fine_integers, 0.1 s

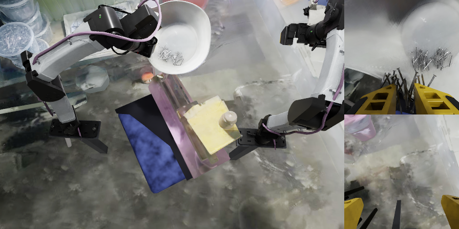R 279 -449 304, 45 -1 -89, -2 -100 0, 94. L 224 80 318, 55 -20 -81, -36 -93 -1, 20. Camera -262 -20 969, 34 1 -94, 5 -100 1
27917,-44883,30366,30524,-264,7278,9440,22389,7994,31815,28450,-5379,9212,1964

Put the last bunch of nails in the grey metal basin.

27908,-44878,30374,30525,-264,7279,9440,22214,4686,32247,27925,-6493,9151,0
